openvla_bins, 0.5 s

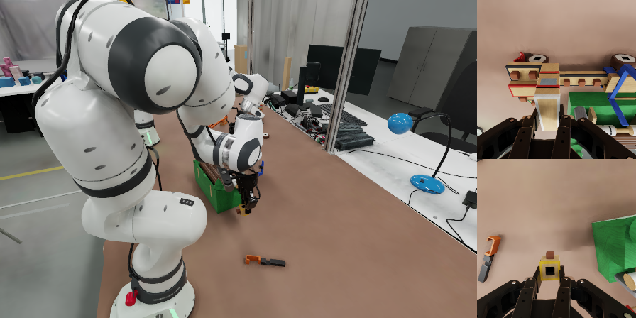R 29 176 870, 0 85 53, -33 -50 80, 32. L -36 -88 1231, -43 86 26, 47 47 -75, 32. Camera 716, 0 -85 -53

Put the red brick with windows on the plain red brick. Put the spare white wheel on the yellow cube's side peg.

128 128 128 128 128 128 1 127 134 133 128 128 128 0
